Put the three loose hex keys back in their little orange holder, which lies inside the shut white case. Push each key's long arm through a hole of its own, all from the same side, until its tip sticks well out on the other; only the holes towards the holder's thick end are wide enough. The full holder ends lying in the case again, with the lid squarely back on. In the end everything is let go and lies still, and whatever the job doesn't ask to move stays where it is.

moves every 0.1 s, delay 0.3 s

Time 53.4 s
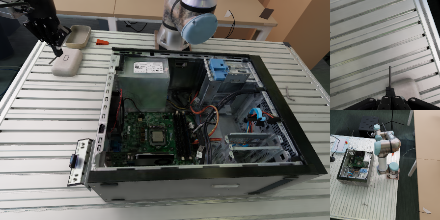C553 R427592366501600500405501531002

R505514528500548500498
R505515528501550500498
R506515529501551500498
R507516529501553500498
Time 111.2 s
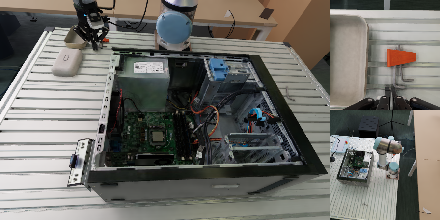C553 R438619412500600499600500507006

R500500510
R501492506
R501485503
R511468492501504500514
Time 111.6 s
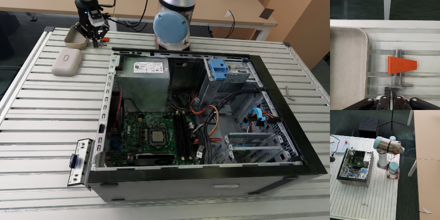C553 R438619417500600499600500507006

R518454481501509500512
R527442471501513500512
R533436464501515500512
R537432461500516500500
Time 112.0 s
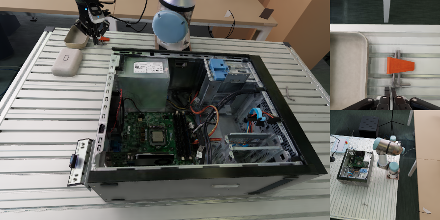C553 R439615417500600499600500506006

R539431460500517500500
R540430459500517500500
R540429459500518500500
R540429459500518500500
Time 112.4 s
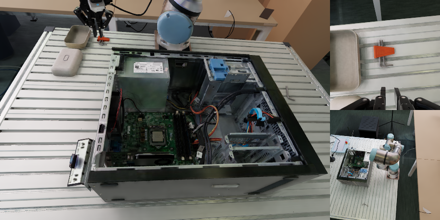C553 R445601409500600500600500494018

R540429459500518500500
R531446469500513500500
R522463479500509500500
R513479488500505500500
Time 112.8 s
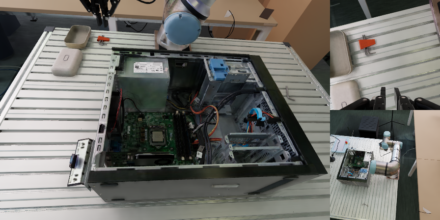C553 R455584400500600500598500479018

R507490494
R503495497
R501498498
hold
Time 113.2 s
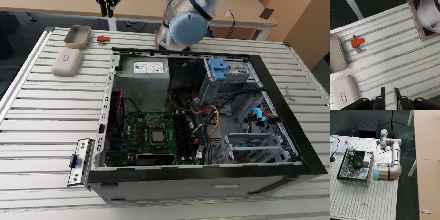C553 R461573394500600500596500471018

hold
hold
hold
hold
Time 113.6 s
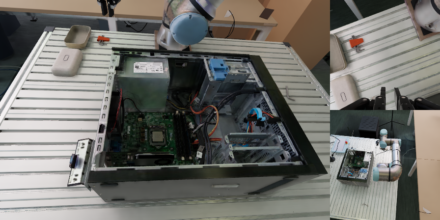C553 R461572393500600500595500470018

R500500499
R502500494
R505498486500499500500
R509496475500498500500
R514494464500497500500
R521492454500495500500
R528491444500494500500
R537489436500494500500
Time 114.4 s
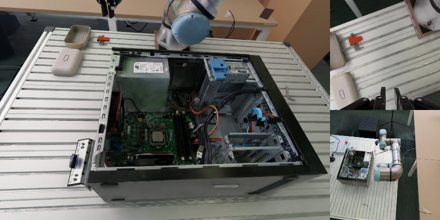C553 R462572390500600500596500471018

R546489430500493500500
R557488425500493500500
R569488423500492500500
R581488422500491500500
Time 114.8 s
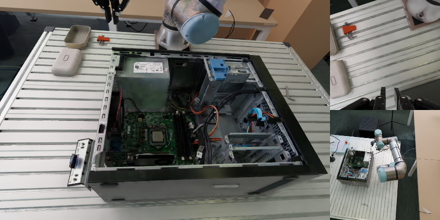C553 R468570377500600500597500475018

R593489425500491500500
R605489429500491500500
R615490436500491500500
R591492454500493500500
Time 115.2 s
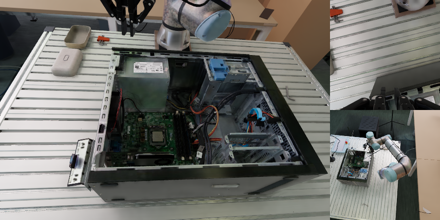C553 R484567359500600500598500482018

R598493462500493500500
R604494470500493500500
R617494475500492500500
R627495483500492500500
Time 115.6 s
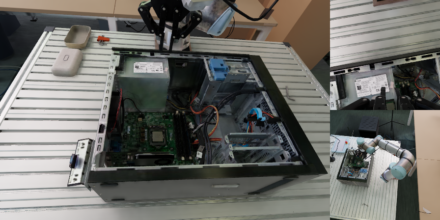C553 R508565343500600500599500489018

R600496490500494500500
R600497498500494500500
R599497505500494500500
R602498511500494500500
